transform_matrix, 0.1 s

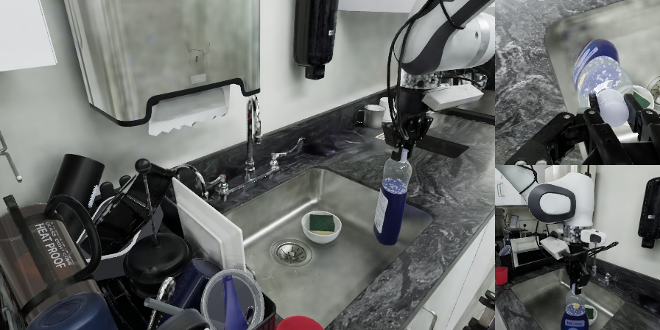R 469 -230 310, -1 -1 -100, 26 97 -1, 32. Camera 167 522 668, 67 -57 -47, -66 -75 -2
matrix: -0.965 0.261 -0.010 0.469 0.261 0.965 -0.006 -0.230 0.008 -0.008 -1.000 0.310; gripper: 0.032

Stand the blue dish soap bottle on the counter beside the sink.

matrix: -0.968 0.252 -0.006 0.469 0.252 0.968 -0.005 -0.231 0.005 -0.007 -1.000 0.309; gripper: 0.000
